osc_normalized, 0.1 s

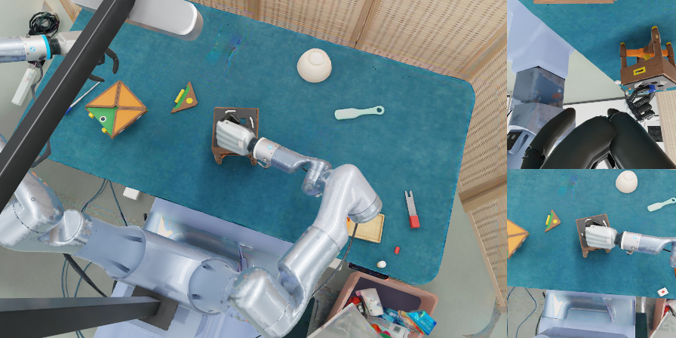R 420 11 166, 49 16 -86, -31 95 0, 24, tips -21 91 116, -41 110 144, -39 76 93, -50 75 74, -64 75 60. L 396 353 279, -36 -67 -64, 88 -47 -1, 30, tips 11 94 122, 34 116 149, 30 72 85, 43 78 70, 57 75 56. Camera 7 -193 1224, 28 10 -95, 34 -94 0

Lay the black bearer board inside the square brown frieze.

[0.001, 0.003, -0.013, 0.000, 0.000, 0.000, 1.00, 0.000, 0.000, 0.000, 0.000, 0.000, 0.000, 0.000, 0.000, 0.000, 0.000, 0.000, 0.000, 0.000, 0.000, 0.000, 0.000, 0.000, 0.000, 0.000, 0.000, 0.000, 0.36, 0.000, 0.000, 0.000, 0.000, 0.000, 0.000, 0.000, 0.000, 0.000, 0.000, 0.000, 0.000, 0.000, 0.000, 0.000]
